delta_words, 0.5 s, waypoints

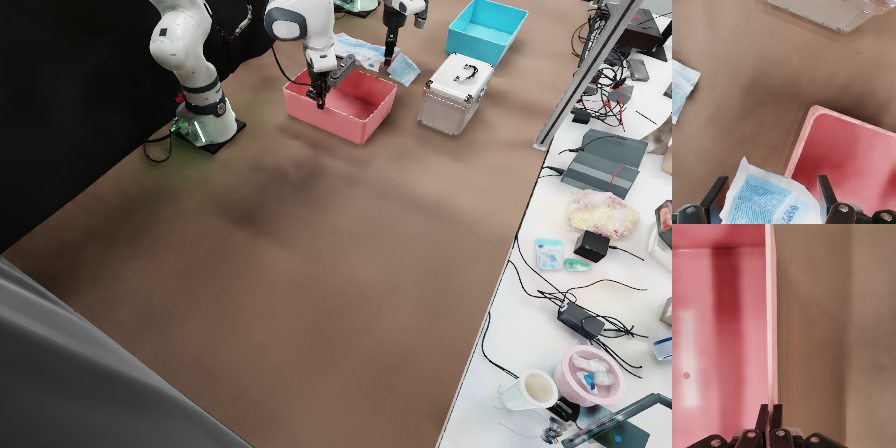R -40 751 986, 2 100 2, -51 3 -86, 4. L 183 688 1152, -2 100 1, -19 0 -98, 65. Camera 867, 1 82 57, 100 -1 0

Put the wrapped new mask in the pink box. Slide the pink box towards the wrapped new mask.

R right 32 down 1 away 45 tipaway 0 close 4 L up 1 away 3 tipaway 0 close 39
